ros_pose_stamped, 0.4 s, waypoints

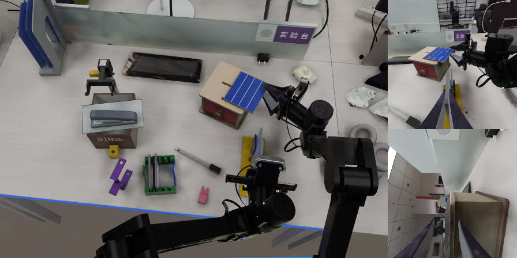R 550 -219 112, 72 70 -1, -2 1 -100, 40. L 307 -173 159, 97 -14 -22, -15 -99 -3, 6. Camera 1 0 953, 44 0 -90, -1 -100 -1
right_pose: {position: {x: 0.5500, y: -0.2188, z: 0.1124}, orientation: {x: -0.652, y: 0.281, z: -0.270, w: 0.651}}
right_gripper: {position: 0.0395}
left_pose: {position: {x: 0.3075, y: -0.1730, z: 0.1591}, orientation: {x: 0.778, y: -0.070, z: 0.624, w: 0.036}}
left_gripper: {position: 0.0056}

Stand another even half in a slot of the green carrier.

right_pose: {position: {x: 0.5501, y: -0.2189, z: 0.1124}, orientation: {x: -0.651, y: 0.281, z: -0.270, w: 0.652}}
right_gripper: {position: 0.0403}
left_pose: {position: {x: 0.2911, y: -0.1128, z: 0.1740}, orientation: {x: 0.746, y: -0.301, z: 0.594, w: 0.010}}
left_gripper: {position: 0.0000}
